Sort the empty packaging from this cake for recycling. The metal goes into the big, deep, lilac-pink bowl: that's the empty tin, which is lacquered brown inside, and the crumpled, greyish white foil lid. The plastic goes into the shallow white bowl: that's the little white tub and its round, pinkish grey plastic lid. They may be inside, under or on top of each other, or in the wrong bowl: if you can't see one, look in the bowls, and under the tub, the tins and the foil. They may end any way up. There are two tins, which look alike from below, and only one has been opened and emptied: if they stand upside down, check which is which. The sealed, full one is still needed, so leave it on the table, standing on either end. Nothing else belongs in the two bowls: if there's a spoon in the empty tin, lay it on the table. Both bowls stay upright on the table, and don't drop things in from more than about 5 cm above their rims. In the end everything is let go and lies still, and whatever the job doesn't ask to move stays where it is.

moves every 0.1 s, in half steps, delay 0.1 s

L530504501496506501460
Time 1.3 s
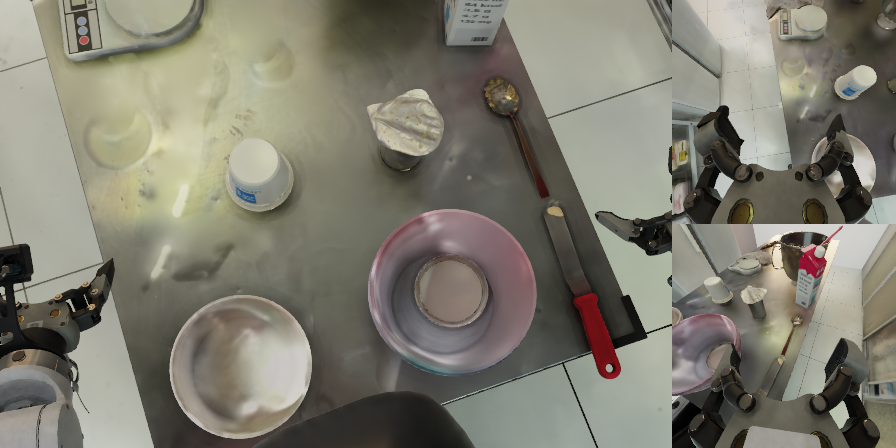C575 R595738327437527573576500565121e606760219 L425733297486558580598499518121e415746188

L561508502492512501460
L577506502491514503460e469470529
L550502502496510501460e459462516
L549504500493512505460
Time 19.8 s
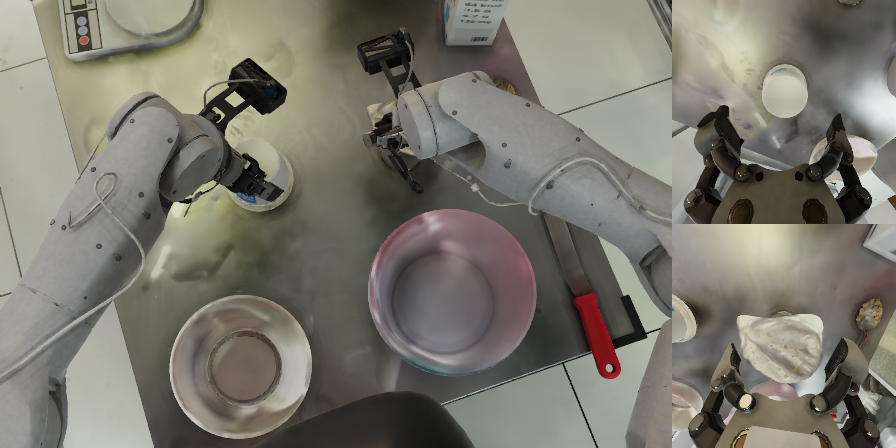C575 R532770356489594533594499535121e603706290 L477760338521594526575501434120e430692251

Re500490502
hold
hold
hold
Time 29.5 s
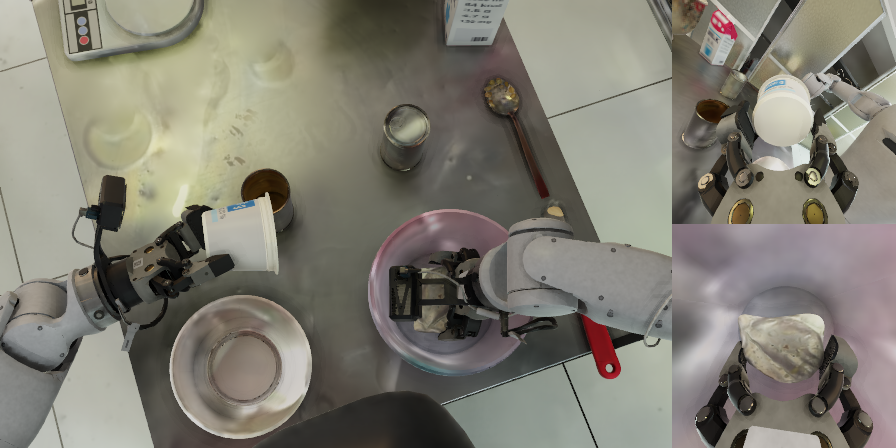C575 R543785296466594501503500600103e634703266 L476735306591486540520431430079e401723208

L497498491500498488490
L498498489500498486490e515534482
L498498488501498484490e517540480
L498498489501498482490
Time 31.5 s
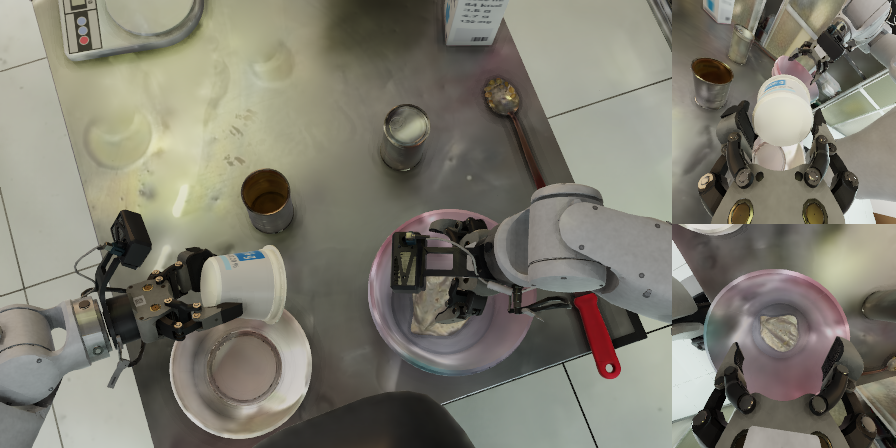C575 R538760300457590502507501600113e635698264 L476746293591522535541442430079e396720197

R439482541501500506500 L501514482500504524490
R435488538501500506500e455520552 L501516480498506526490
R435488538503502507500e454524547 L503516480500506526490
R433494536 L503514482500504526490
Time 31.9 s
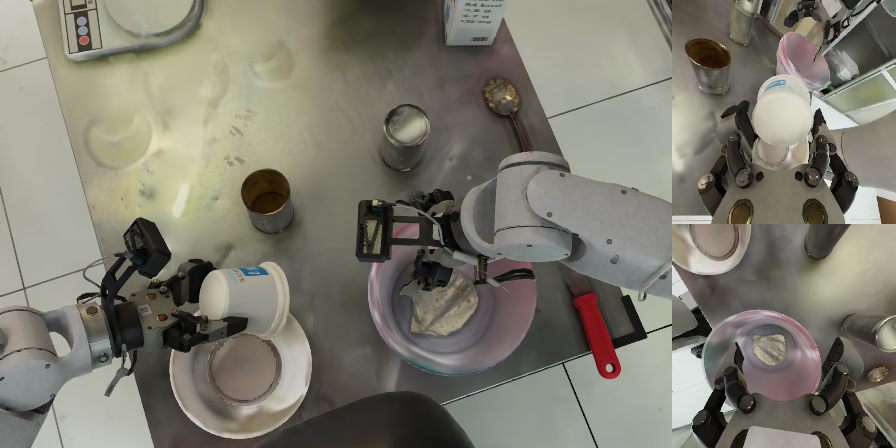C575 R526757309453588504508500600113e627700274 L476750290587539532549449429079e395716196

R436496534499500506500 L501514482500504524490
R435494536501500506500 L501514482500504524490
R435494538501502506500 L501518482500504526490
R433492538501500506500 L503514480500506526490
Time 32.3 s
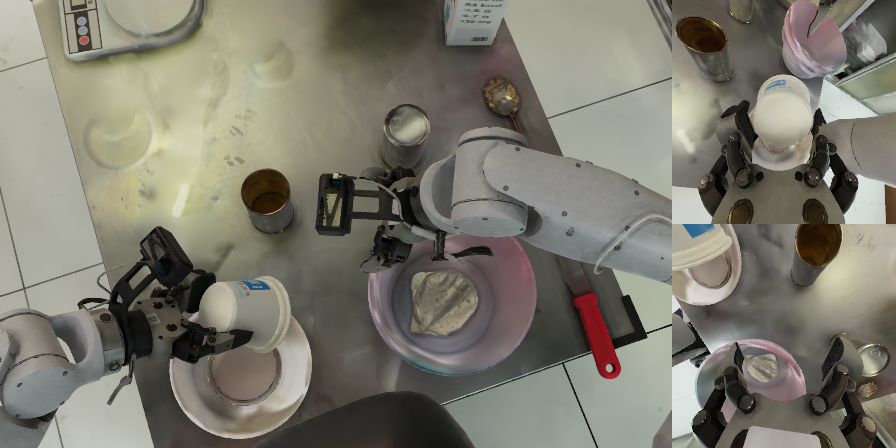C575 R513756316450586505509500600113e618702282 L476754286579554529556459428079e394714196

R435492538501500506500 L503514482500504524490
R435490538501500506500 L501514482500504524490e501502504
R435490536501500506500e441518527 L501516480500504526490e503504507
R436508532501502506500e446526520 L505514483500504526490
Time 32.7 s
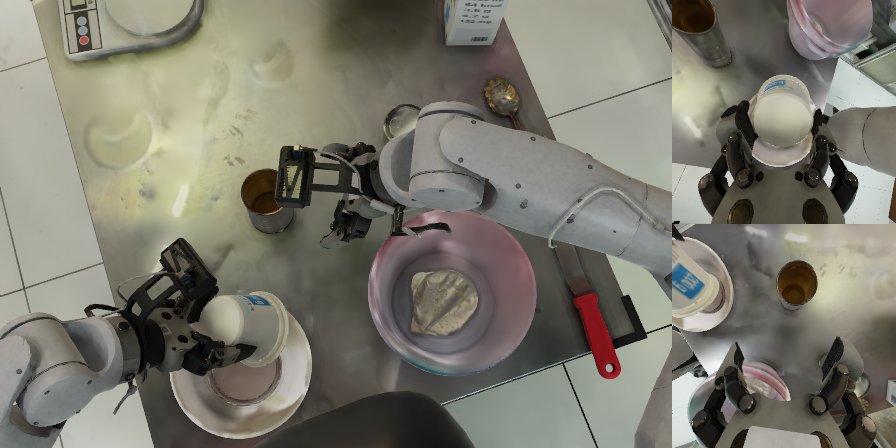C575 R501755324447584506511500599113e607704288 L476757282568569527561469427079e394713197

R439530525499502508500 L505516479500506526490
R450536518499500506500 L505514483500506522490
R475522506 L505516479500506528490
R492506499 L504520476498506536490
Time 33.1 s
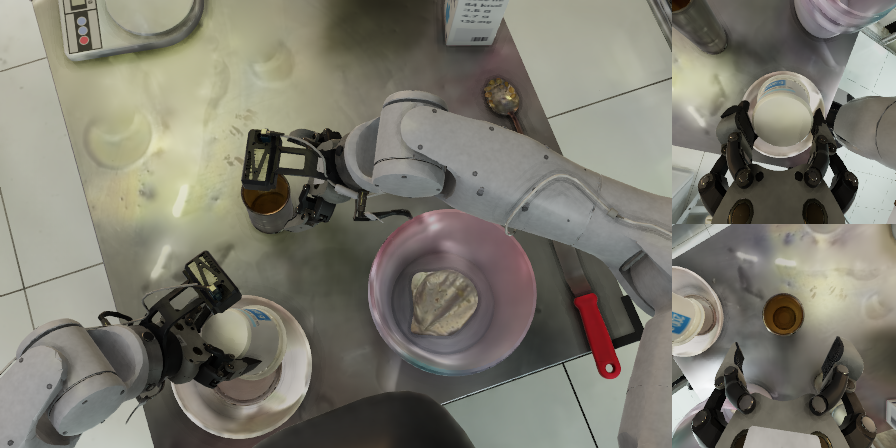C575 R490760330443582507512500599113e598708291 L476761279554581525564481425079e394713200

L508520473498508536490
L506522475500508536490
L505526483500506524490
L508524491500504510490
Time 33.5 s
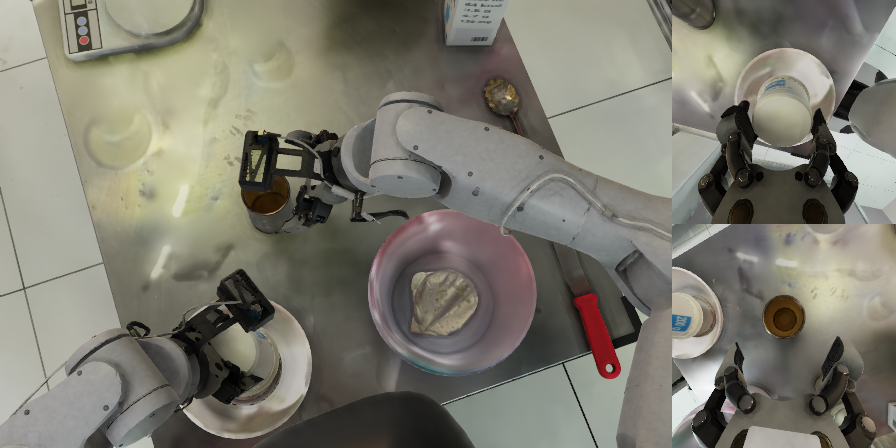C575 R490760330443582506512500599113e597708292 L476766274532592522564496423079e396714207

L501524494
L501520494499500504490e499490508
L501516494e498484510
L498512498499502504490
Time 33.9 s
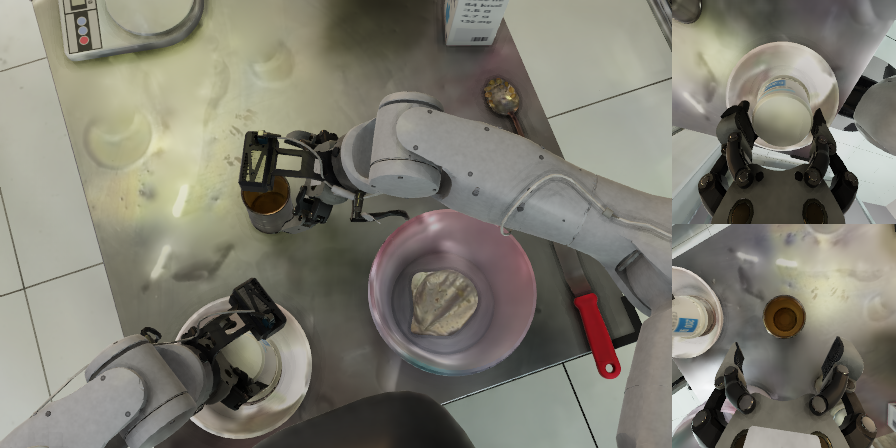C575 R490760330443582506511500599113e597708292 L477771273529593522563499422079e397714209

L498512498499500504490
L498512500499500504490
L500512498
L500510498500500502490
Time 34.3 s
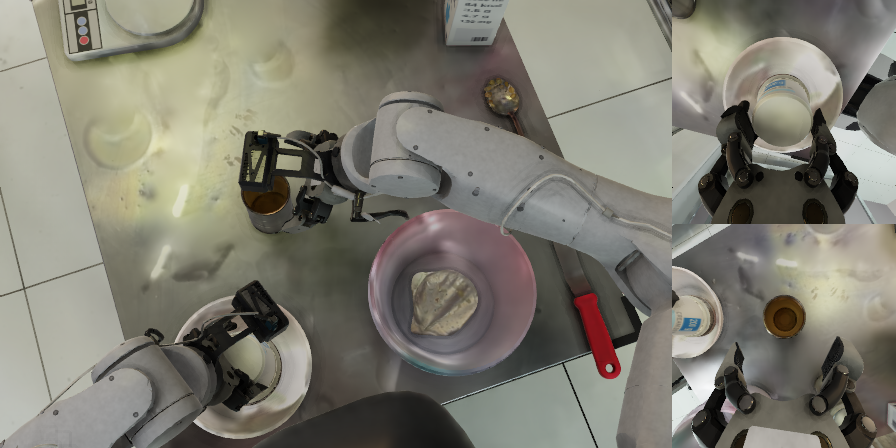C575 R490760330443582506511500599113e597708292 L476773272527594522563500422079e397713210

L500506498e497488506
Le497488506
hold
hold
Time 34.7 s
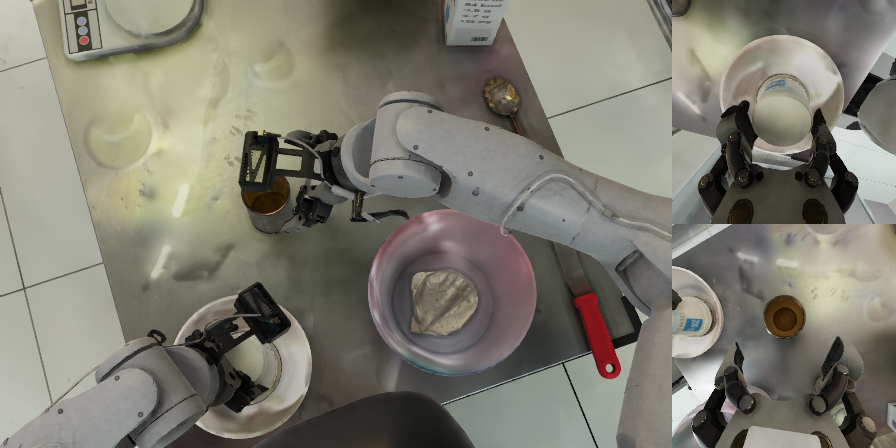C575 R490760330443582506511500599113e597708292 L476774272526594521562500422079e397712211

hold
R488518500
R477536502
R474546498
R478542497
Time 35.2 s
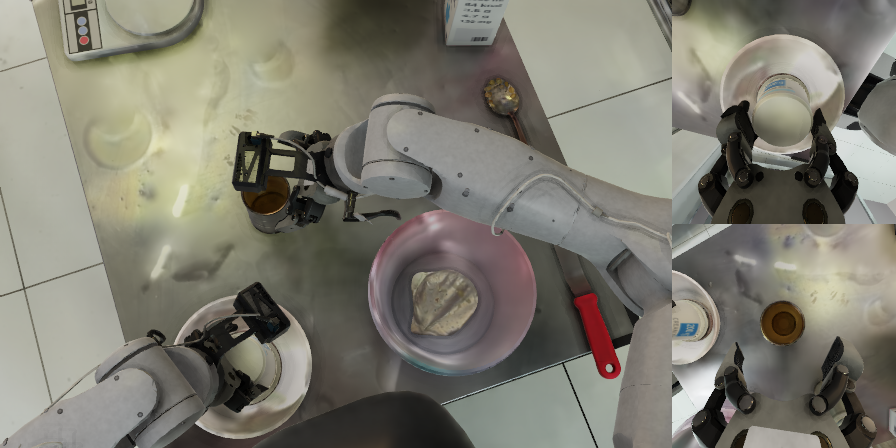C575 R487763330443582507511500599113e595710292 L476774272526594522563500422079e397712210

R482534497
R490524496
R492520497
R492520499
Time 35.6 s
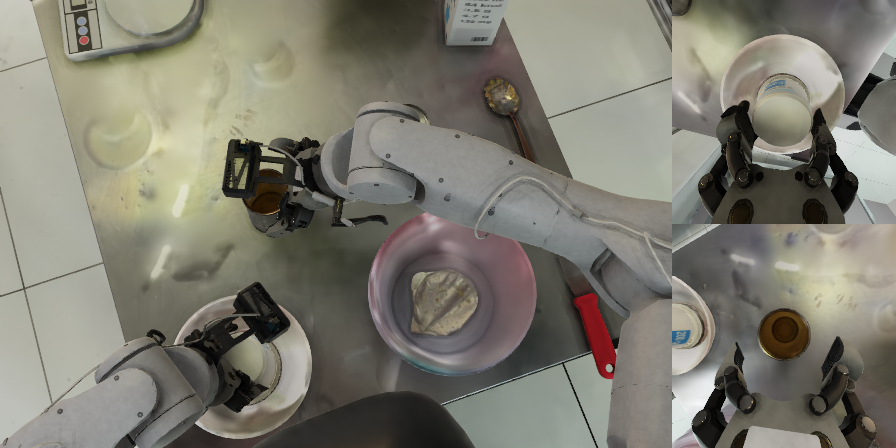C575 R484768330443582506511500599113e591712292 L476774272526594522563501422079e397712210

R492520499
R494518499
R494518499
R494518499
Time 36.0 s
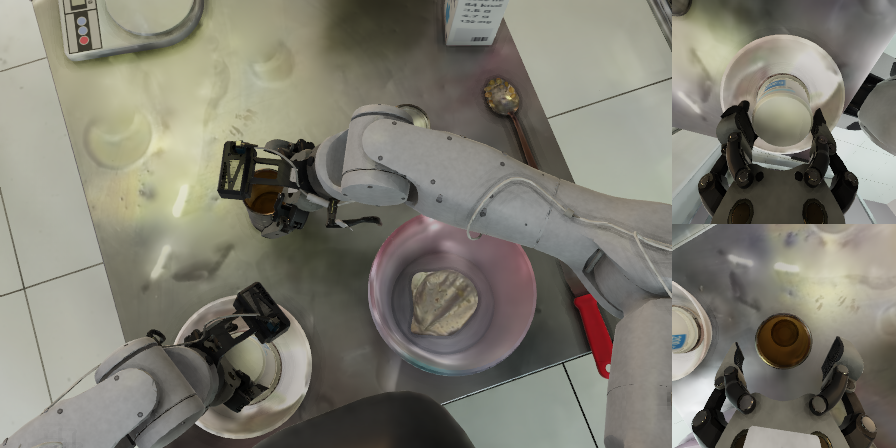C575 R482771331443582507511500599113e590713293 L476774272526594522563501422079e397712210

R494518497
R496514497
R498510498
R500508498
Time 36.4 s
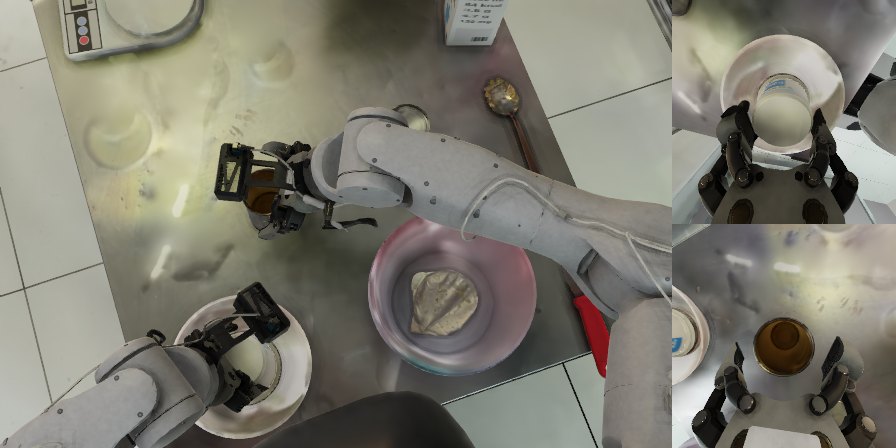C575 R481772331443582506511500599113e588713293 L476774272526594522563501422079e397712210

R500508498e501512496
R502508498
R501504496
hold
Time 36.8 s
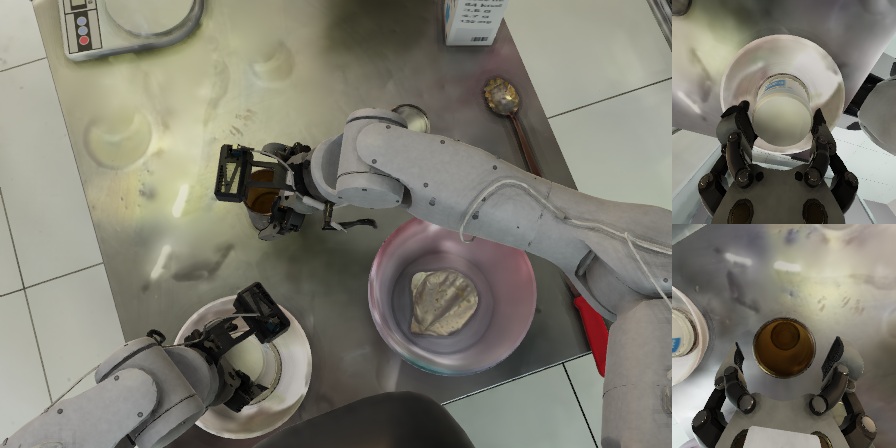C575 R481773330443582506511500599113e588715292 L476774272526594522563501422079e397712210

hold
R502502500500500500460
R502502500500500500460
R502500500500500500460
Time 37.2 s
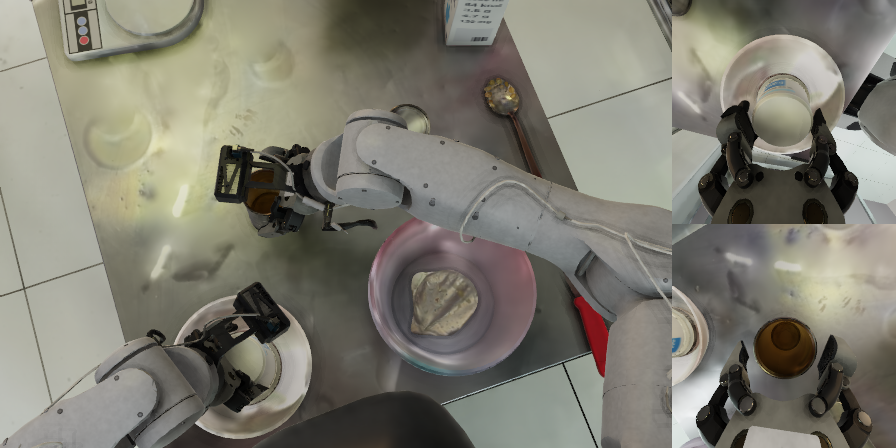C575 R481773330443582506511500599082e588715292 L476774272526594522563501422079e397712210

R500500502500500500460
R500500500500500500460
R500500500500500500460
R500500500500500500460
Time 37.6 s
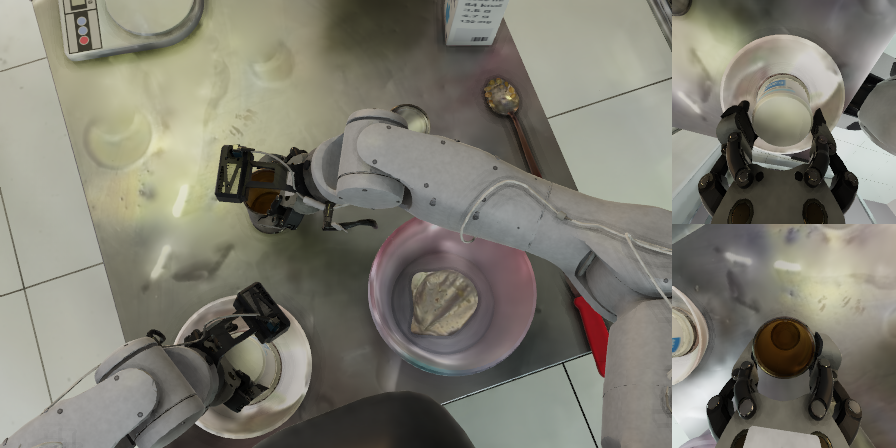C575 R481773330443582506511500599070e588715292 L476774272526594522563501422079e397712210

hold
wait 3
R500470500 L500500500500500500534
R500440500500496500490 L500500500500500500534
R497418506 L500500500500500500529
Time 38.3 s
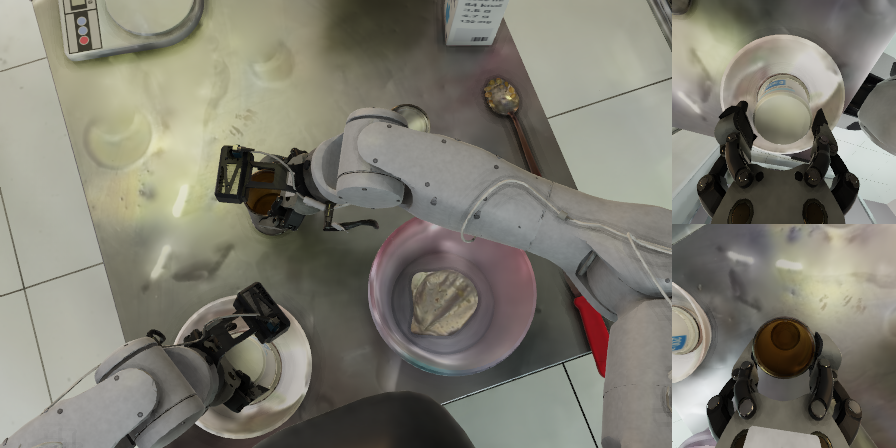C575 R482771330444582505510501599070e589714292 L476774272526594522563501422092e397712210

R497438506 L500500500500500500511
R500422502502494502490 L479458505509488495500
R502396500500492500490 L458416508516476490500e469452442
R519378495504492503490e516470503 L427410523518472491500e466446422
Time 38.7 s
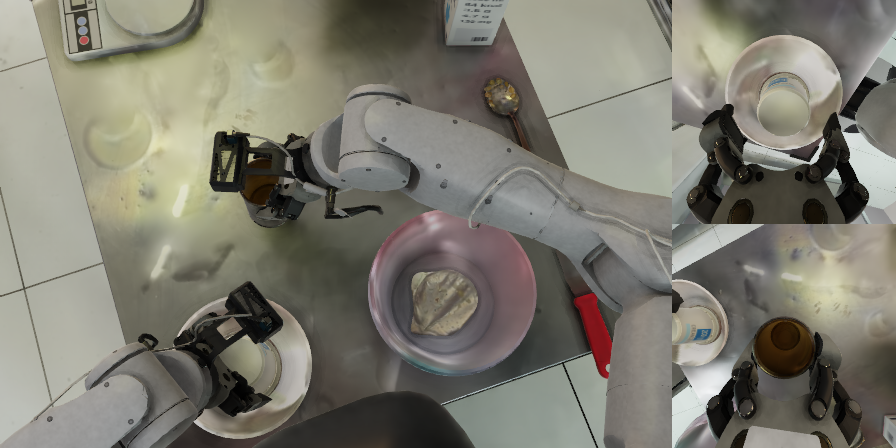C575 R482756329444583502507502600070e590709293 L474769272527593526567501426112e395709206

R540386480504490503490e535476497 L410426532518474491500
R555432470502490502490 L416444531515476492500
R561468473502494502490 L431456523513480494500
R566488468500496500490 L442460519511484494500
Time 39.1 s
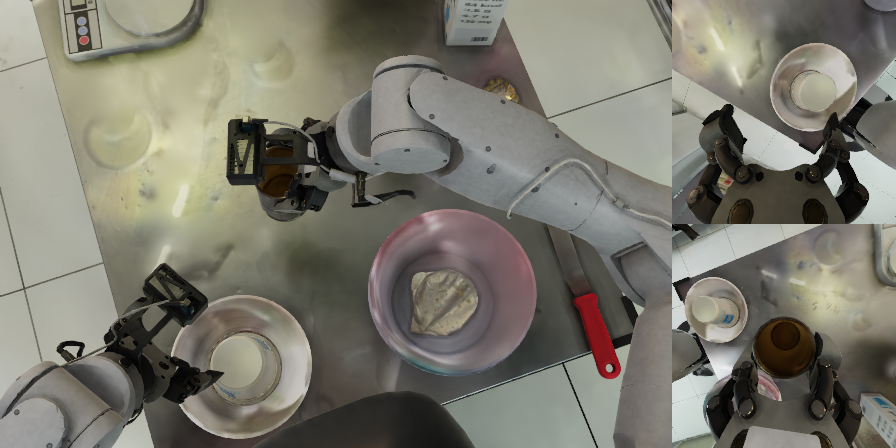C575 R490739325443582500500500600070e596704293 L458755278528587541579504439112e390700192

R548494477 L457474513507488497500
R546500477500496500490 L455474515507488497500
R556504468 L448464520509486493500
R566506466500496500490e568490464 L435458524511482494500
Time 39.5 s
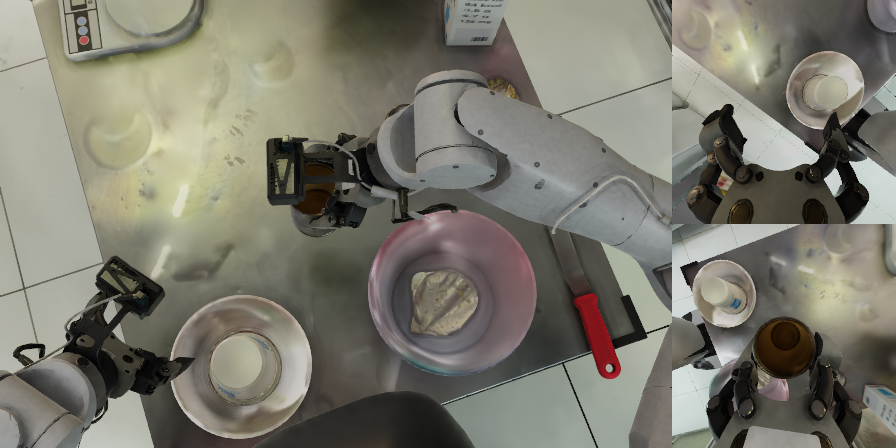C575 R500738319443582498497500600070e606704289 L449748281527583549585503447112e389696184

R548504477e551488474 L455470517509488497500
R550504478500498500490 L455472515507488497500
R556504468500496500490 L449464518509484493500
R566508466500496500490 L436458522511482494500
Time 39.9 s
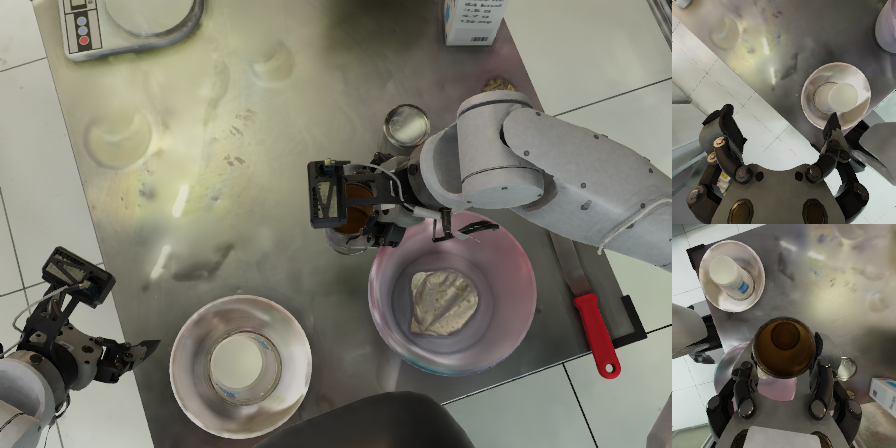C575 R511739313443582496494500600070e617702283 L440742284525579556590503456112e390693178

R547504475 L455472515507488497500
R548504475500498500490 L453472517507488497500
R556504468500494500490 L447464518509486493500
R566506466 L436458522511482494500
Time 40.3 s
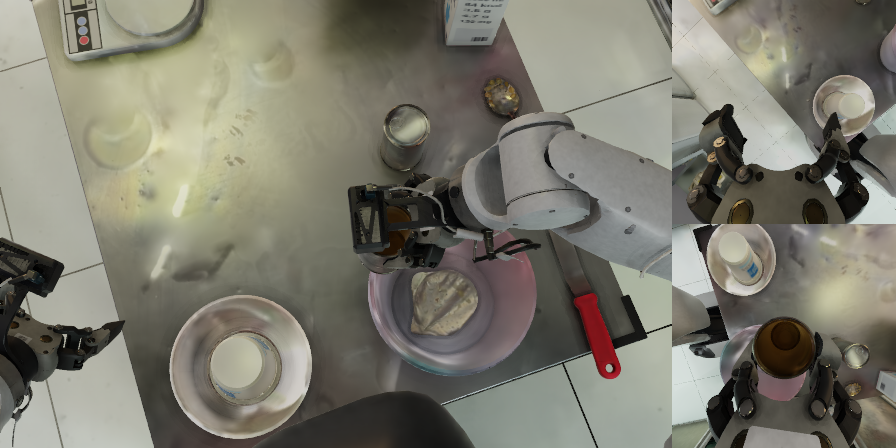C575 R523740306443582494490500599070e628701274 L428734288522574564594501467112e390690173

R546504477500498500490 L455470515509486497500
R546512477500498500490 L481486507504494499500
R551522470498496502490 L496496501
R562530467498496500490
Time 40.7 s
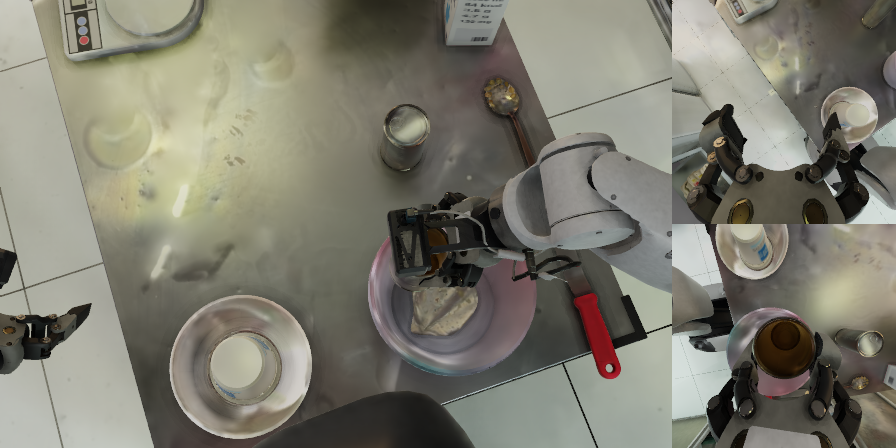C575 R532742301443582493487500599070e635700265 L423730290519571568596501472112e391689171

R544522477
R531538483
R525558484
R529568480
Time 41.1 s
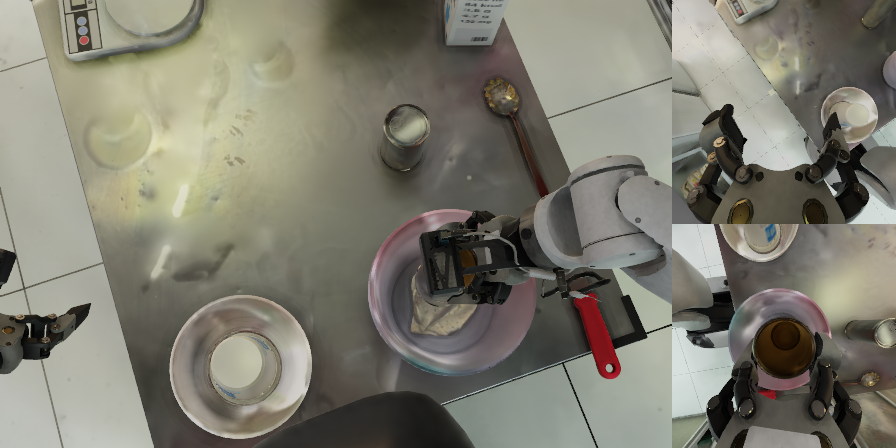C575 R540748297443582493486499599070e640698256 L423730290519571568596501472112e391689171

R521548483
R510542489
R503540494
R501540494
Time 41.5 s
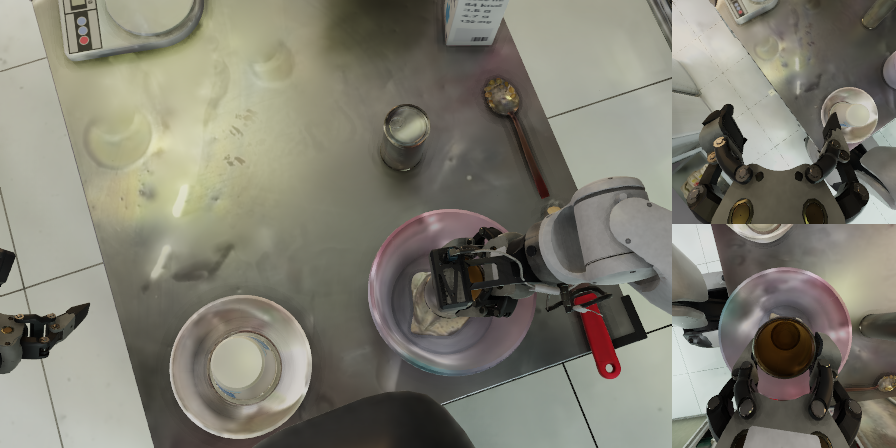C575 R543758295443582493486499599070e642698253 L423730290519571568596501472112e391689171

R501532496
R498526498
R498520498
R498516498
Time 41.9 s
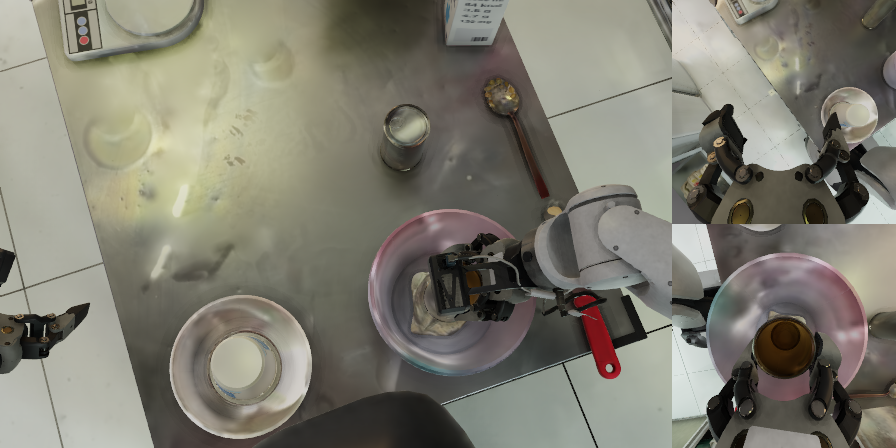C575 R543764295443582492486500599070e642699253 L423730290519571568596501472112e391689171

R498514498
R498514498
R498514498
R498514500
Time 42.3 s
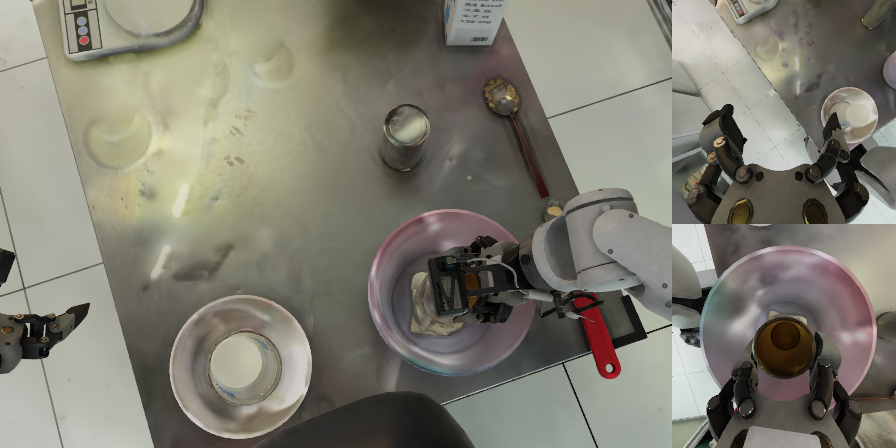C575 R543767295443582492486500599070e641699253 L423730290519571568596501472112e391689171

R498510500
R498506498
hold
hold
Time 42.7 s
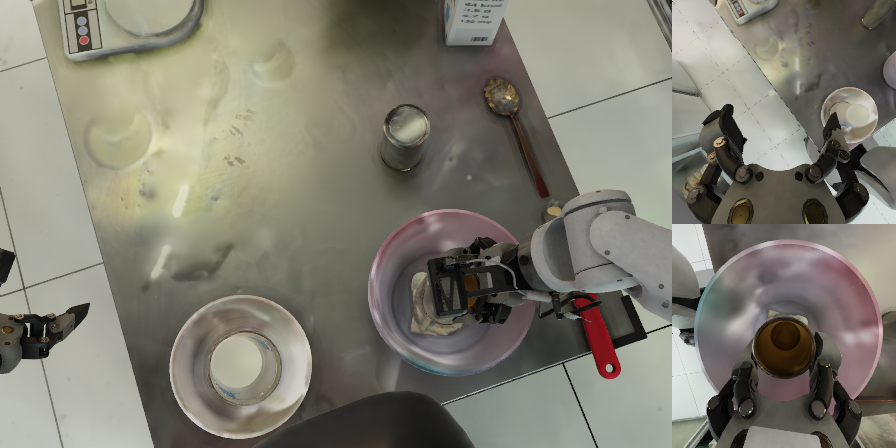C575 R543768295443582492486500599070e641699254 L423730290519571568596501472112e391689171

hold
hold
R498500500500498500531
R498500500500498500531
R500500500500498500526
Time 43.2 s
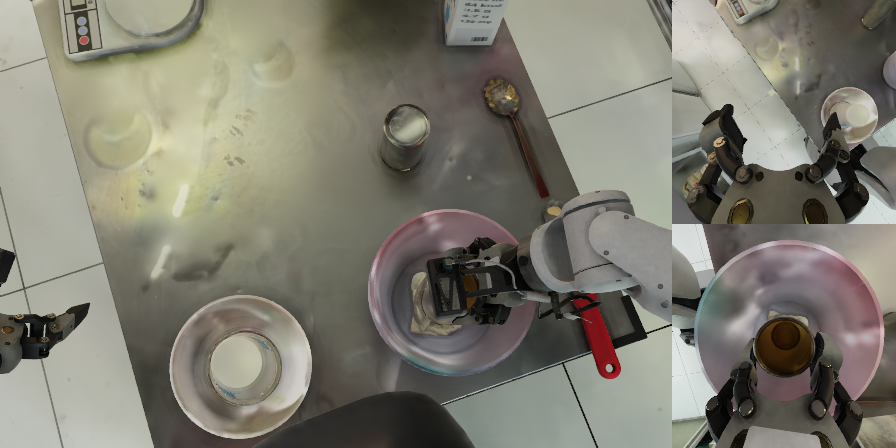C575 R543768295443582491486500599092e641699254 L423730290519571568596501472112e391689171

R502500500500500500507
hold
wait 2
R508466501
R514432502
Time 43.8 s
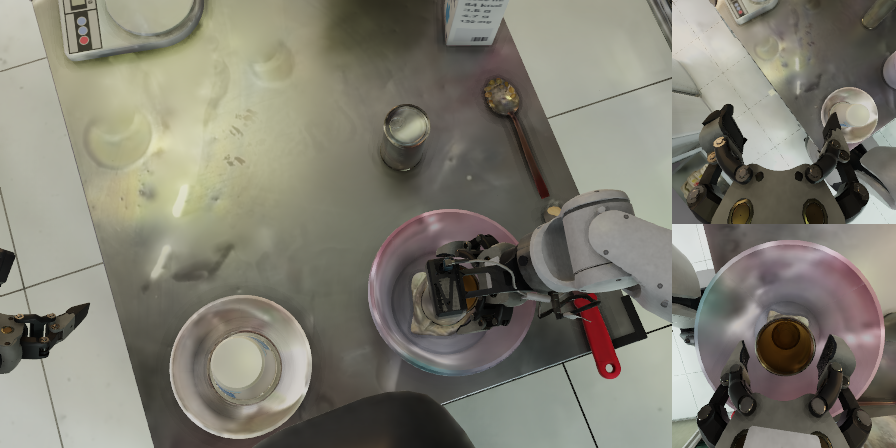C575 R544767294443582491486501599099e641699253 L423730290519571568596501472112e391689171

R515414508
R517414511
R517414509
R515414508
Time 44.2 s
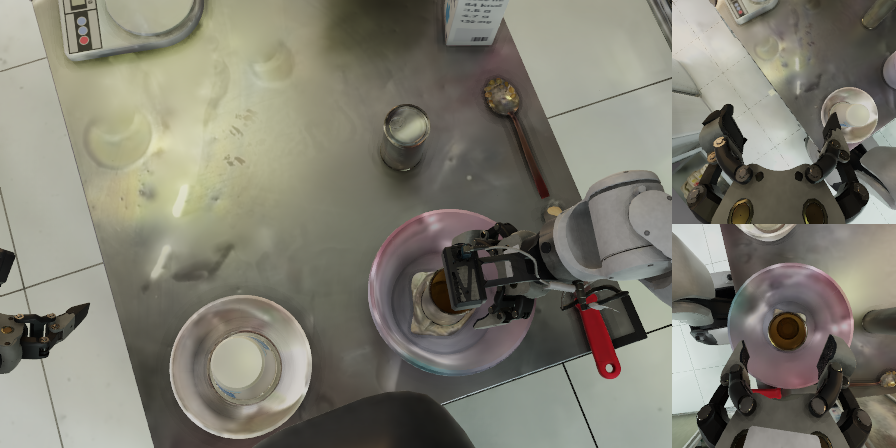C575 R547750295444582490486502599099e643697250 L423730290519571568596501472112e391689171

R507446507
R503480507
hold
hold
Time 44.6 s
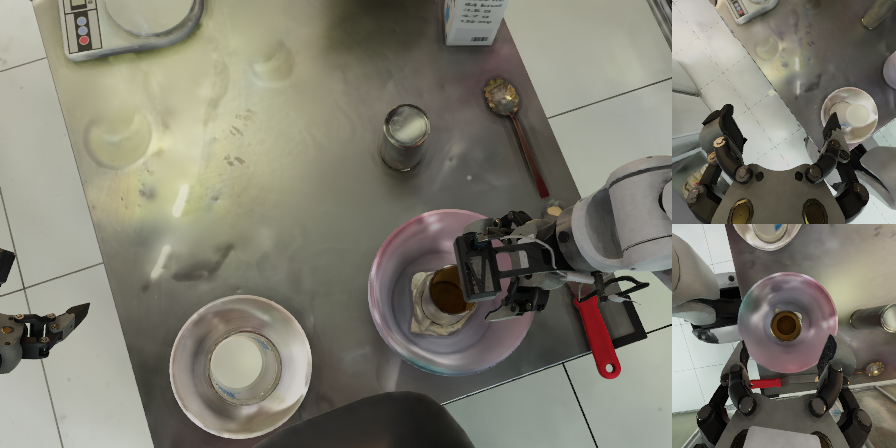C575 R548743295443582491486501599099e643696249 L423730290519571568596501472112e391689171

hold
hold
hold
hold
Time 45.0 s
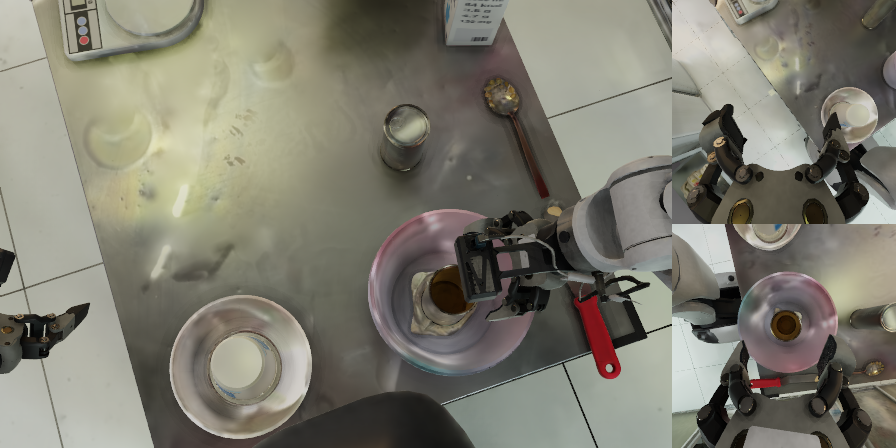C575 R548743295443582491486501599099e643696249 L423730290519571568596501472112e391689171

hold
hold
hold
hold
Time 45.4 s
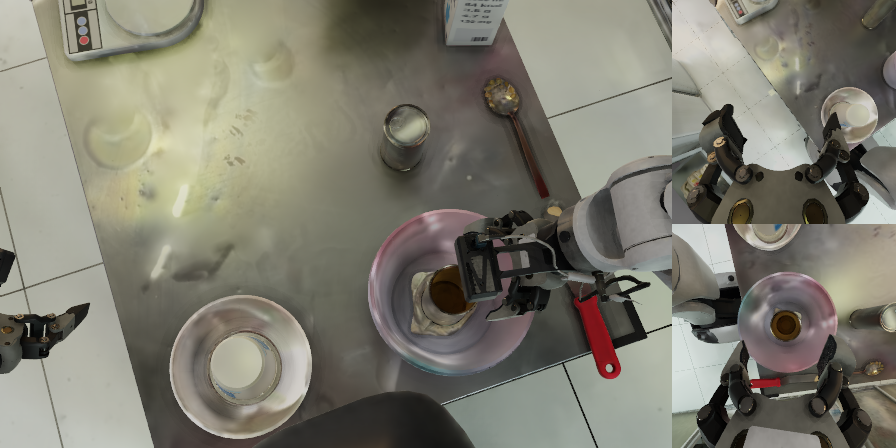C575 R548743296443582491486500599099e643696249 L423730290519571568596501472112e391689171

hold
hold
hold
hold
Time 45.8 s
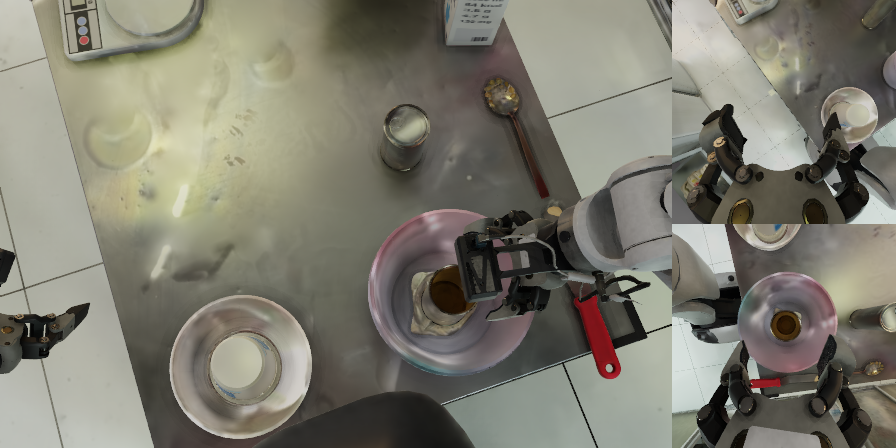C575 R548743296443582491486500599099e643696249 L423730290519571568596501472112e391689171

done
